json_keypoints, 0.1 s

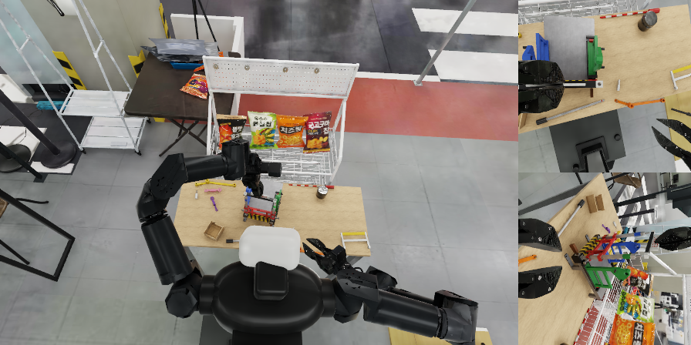R 267 -186 192, 69 58 -43, 64 -77 0, 23. L 436 17 302, -8 -26 -96, -97 23 2, 4. Camera -125 42 1408, 52 -1 -85, 2 -100 3
{"right": {"points": [184.2, -256.2, 242.9, 253.5, -170.0, 191.7, 280.9, -202.7, 191.7]}, "left": {"points": [446.1, 48.3, 417.4, 424.3, 19.8, 302.3, 447.5, 14.3, 301.7]}}

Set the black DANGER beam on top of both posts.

{"right": {"points": [184.1, -256.2, 242.9, 253.5, -169.9, 191.8, 281.1, -202.9, 191.8]}, "left": {"points": [443.6, 45.2, 415.0, 424.2, 16.9, 299.6, 443.7, 12.5, 299.1]}}
